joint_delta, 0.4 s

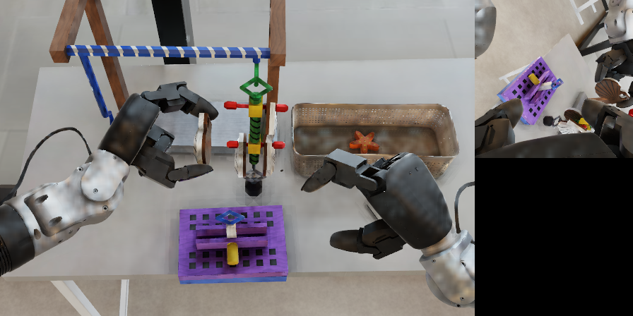R joints -53 -75 86 -11 9 -24 -52, 272 -66 183, 1 83 -56, 49 49 72, 60, tips -25 62 126, -23 132 118, -53 60 57. L joints -65 66 -82 -6 -62 -1 31, 359 70 188, 13 -89 -44, 95 -1 30, 56, tips 5 50 129, 6 115 134, 42 40 58. Camera -3 -1 702, 55 5 -83, 6 -100 -2

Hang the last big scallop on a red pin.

R500500500500500500500506t500500500i500499500m500500500 L477481491498579524586457i500500500
